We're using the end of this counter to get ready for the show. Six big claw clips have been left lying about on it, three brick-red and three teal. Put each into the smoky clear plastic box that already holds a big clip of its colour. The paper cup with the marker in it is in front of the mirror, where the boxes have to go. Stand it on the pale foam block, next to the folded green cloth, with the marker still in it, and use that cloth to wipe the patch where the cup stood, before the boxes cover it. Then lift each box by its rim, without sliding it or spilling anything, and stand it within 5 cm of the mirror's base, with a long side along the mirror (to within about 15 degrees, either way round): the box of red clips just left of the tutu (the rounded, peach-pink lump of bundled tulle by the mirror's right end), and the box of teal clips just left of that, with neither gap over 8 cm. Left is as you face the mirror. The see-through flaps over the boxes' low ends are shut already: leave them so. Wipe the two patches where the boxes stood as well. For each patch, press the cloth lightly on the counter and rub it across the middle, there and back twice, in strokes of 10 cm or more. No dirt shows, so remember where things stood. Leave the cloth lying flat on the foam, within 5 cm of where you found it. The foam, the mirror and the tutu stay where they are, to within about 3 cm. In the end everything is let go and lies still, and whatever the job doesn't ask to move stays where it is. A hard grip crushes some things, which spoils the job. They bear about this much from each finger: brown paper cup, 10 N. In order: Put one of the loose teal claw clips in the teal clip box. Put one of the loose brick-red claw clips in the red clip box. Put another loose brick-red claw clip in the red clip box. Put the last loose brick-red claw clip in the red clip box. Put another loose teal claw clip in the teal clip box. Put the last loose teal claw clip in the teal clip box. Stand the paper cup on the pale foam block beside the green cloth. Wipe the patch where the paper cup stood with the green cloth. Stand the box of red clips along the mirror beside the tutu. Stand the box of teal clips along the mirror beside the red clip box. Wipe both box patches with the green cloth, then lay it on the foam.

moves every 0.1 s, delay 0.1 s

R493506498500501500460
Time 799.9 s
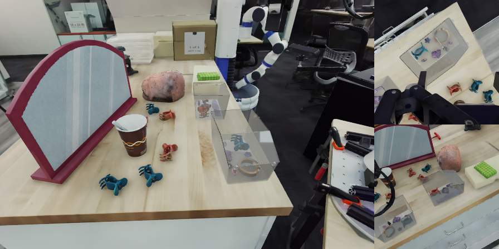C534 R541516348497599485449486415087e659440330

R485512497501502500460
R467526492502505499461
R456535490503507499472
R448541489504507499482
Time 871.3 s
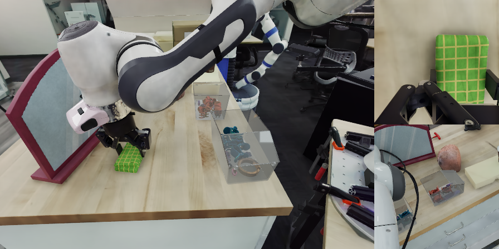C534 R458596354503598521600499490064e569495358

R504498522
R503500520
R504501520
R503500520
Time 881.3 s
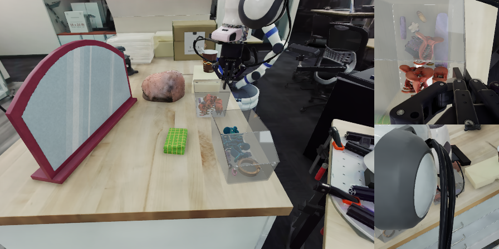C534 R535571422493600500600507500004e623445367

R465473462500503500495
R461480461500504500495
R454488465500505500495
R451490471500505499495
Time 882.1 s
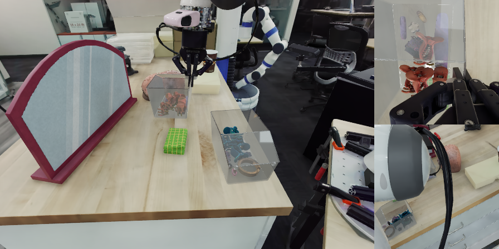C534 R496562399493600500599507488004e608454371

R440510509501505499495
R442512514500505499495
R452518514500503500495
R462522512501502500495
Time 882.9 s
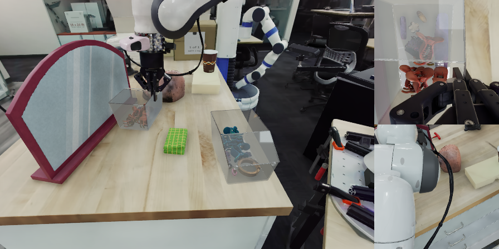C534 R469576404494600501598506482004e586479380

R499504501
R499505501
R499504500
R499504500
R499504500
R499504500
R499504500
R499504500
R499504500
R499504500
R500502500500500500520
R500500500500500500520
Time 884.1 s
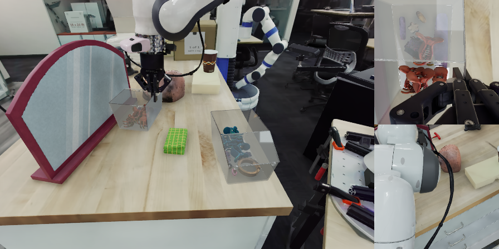C534 R469577404493600501598507482005e586479380

R501490500500500500519
R501480500500500500509
R505465498
R507459496
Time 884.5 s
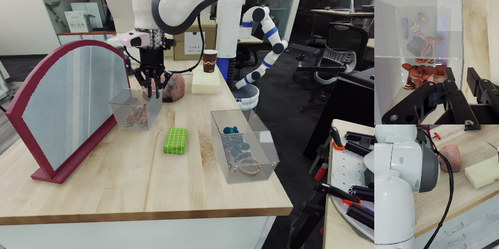C534 R469569404493600502598507482024e589474379

R525468485499498500508
R541482475499496500508
R555496467500495500506
R557498465500494501500
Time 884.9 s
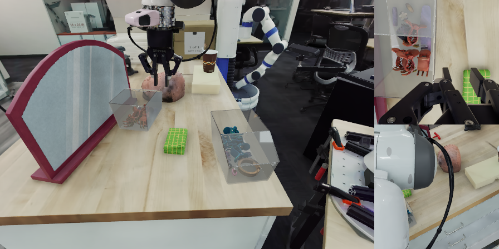C534 R480560397494600501599506486032e598463375

R558499463500494501500
R559499464500495501500
R558498465500495500500
R557498464500494500500
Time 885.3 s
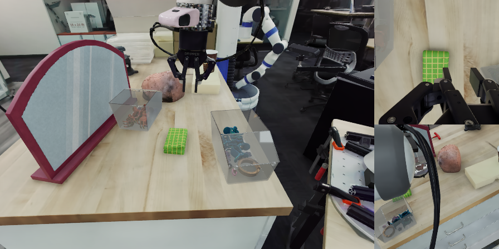C534 R504559382494600501600506494032e616447360

R557497464500494501500
R557498464500495501500
R557498464500495501500
R556498464500494501500
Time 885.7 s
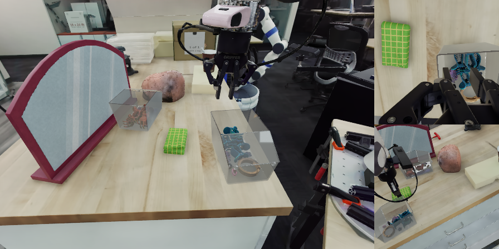C534 R530558365494600500600506504032e635441330

R553498468499495501500
R548498471499496500500e554511468
R532499480499497500500e538508484
R520499488
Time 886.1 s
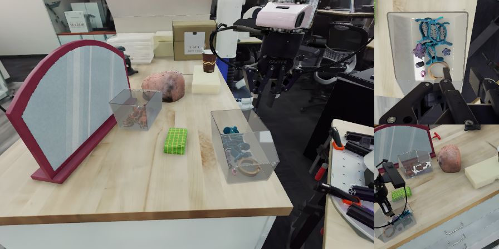C534 R548557355493600500599507510032e652443314

R508501496
R503501499
hold
hold
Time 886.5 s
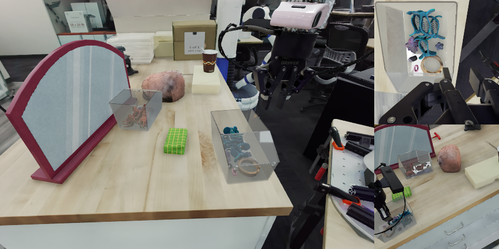C534 R551557353493600499599507511032e657445312

R500509501
R499518501
R498531501501499500500
R497536501
R498529501
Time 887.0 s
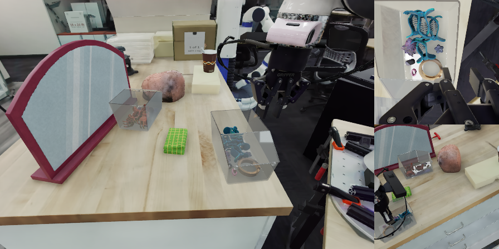C534 R551565353493600499599507512032e652443315

R498518502
R498512500
R499514499
R499515501500500500468
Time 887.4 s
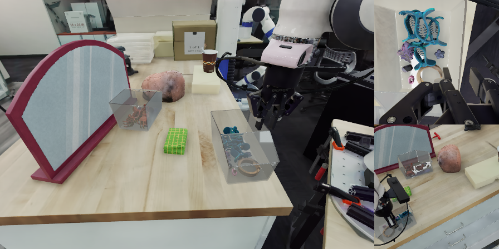C534 R550574353493600499599507512032e645441320

R498512501500500500468
R499507501500500500471
R499502500501500500481
R500500501501500500491
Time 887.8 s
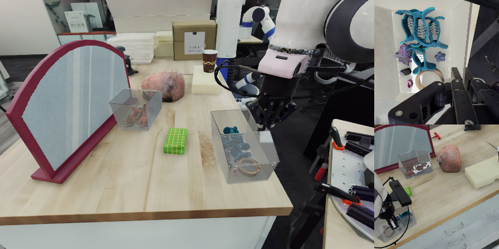C534 R550577353493600499599507512006e641440323

R500500500501500500495
R500500501501500500495
R500500501501500500495
hold
hold
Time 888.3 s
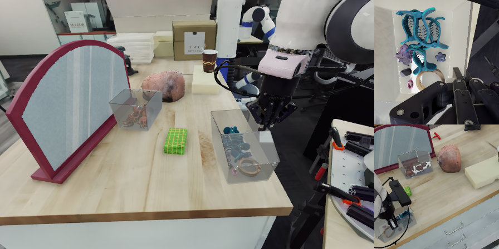C534 R550577353493600499599507512004e642441322

hold
R501491501
R501483500
R488472493500501500495
R474468485499502500495
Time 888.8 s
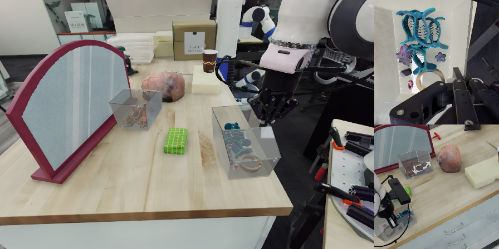C534 R549572353493600501599507511004e643441321

R458474479498504500495
R451483479499505499495
R444490480499505499495
R443490484499505499495
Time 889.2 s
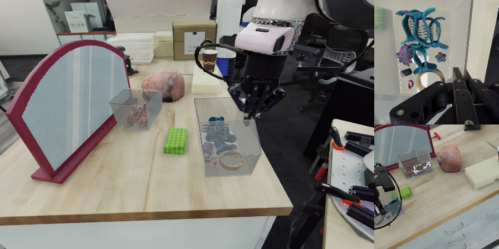C534 R533564345493600501600507505004e638441324

R442491488499505500495
R442494490500505500495
R440497496500505500495
R440499501500505499495
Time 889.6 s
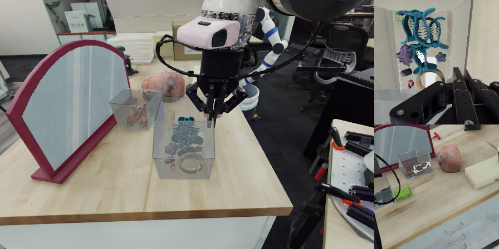C534 R509561340492600501600508498004e620443345

R441501506500506499495
R442502507501506499495
R443504513501505499495
R444509517500505499495
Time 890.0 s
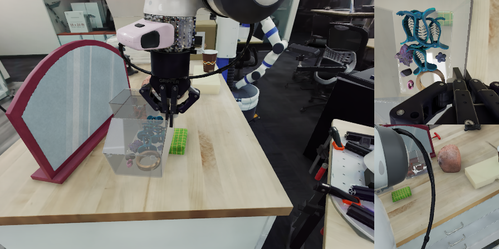C534 R483562344493600501599508489004e599458364

R445512522500505499495
R447512522501504499495
R459517517501503499495
R470523512500502499495
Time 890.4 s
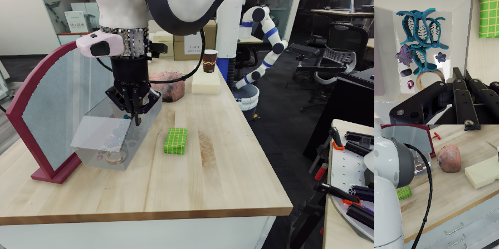C534 R464567352493600502598507483004e585471367

R487524506
R496519502
R501511499
R500507499
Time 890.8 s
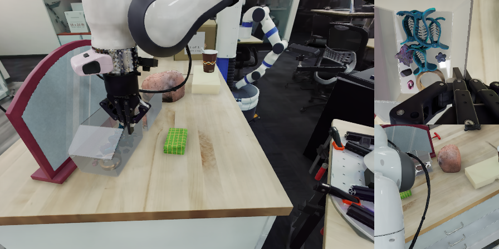C534 R459576354494600501598507481004e578480367

R499506500
R499506499
R499505500
R500504500
